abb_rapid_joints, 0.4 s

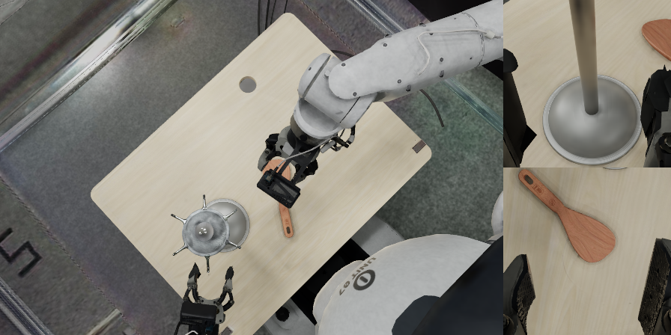R joints 17 -42 -13 -115 -4 -35 52, 322 -48 325, -10 50 -86, 98 21 1, 62. L joints 127 -58 -95 -112 84 -36 24, 272 195 206, 65 -74 -18, -76 -65 -5, 65. Camera 298 52 1082, 9 -9 -99, -69 -72 0
T_ROB_R: MoveAbsJ [17.2,-41.8,-13.1,-115.2,-3.6,-34.7,51.8], vmax, fine, tool0;
T_ROB_R: g_MoveTo 62.1;
T_ROB_L: MoveAbsJ [127.0,-57.8,-94.7,-112.0,84.5,-35.6,23.5], vmax, fine, tool0;
T_ROB_L: g_MoveTo 65.0;

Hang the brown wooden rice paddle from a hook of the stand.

T_ROB_R: MoveAbsJ [10.2,-42.9,-15.2,-115.6,-14.4,-36.1,45.6], vmax, fine, tool0;
T_ROB_R: g_MoveTo 62.5;
T_ROB_L: MoveAbsJ [127.0,-57.7,-94.8,-112.1,84.3,-35.6,23.6], vmax, fine, tool0;
T_ROB_L: g_MoveTo 66.5;
